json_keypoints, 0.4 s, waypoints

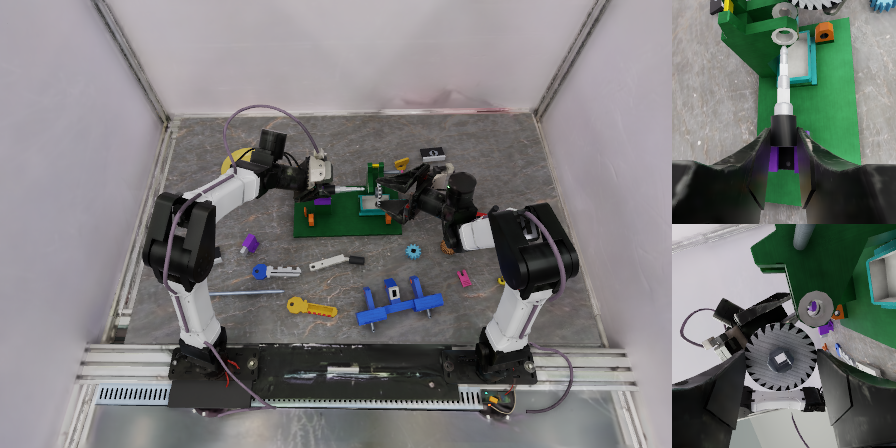R 376 -78 143, 56 81 -16, -27 0 -96, 70. L 406 58 110, 16 -86 -48, -97 -3 -26, 24. Camera -160 0 962, 48 4 -88, 2 -100 -3
{"right": {"points": [308.5, -174.9, 161.6, 388.0, -77.6, 186.1, 364.1, -77.5, 99.7]}, "left": {"points": [387.4, 162.1, 167.1, 385.2, 57.7, 104.1, 427.5, 59.2, 115.3]}}

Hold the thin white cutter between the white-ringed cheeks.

{"right": {"points": [314.8, -175.1, 155.2, 387.8, -77.0, 160.0, 375.1, -77.1, 113.4]}, "left": {"points": [387.3, 162.1, 167.1, 396.4, 58.1, 107.0, 416.2, 58.8, 112.3]}}
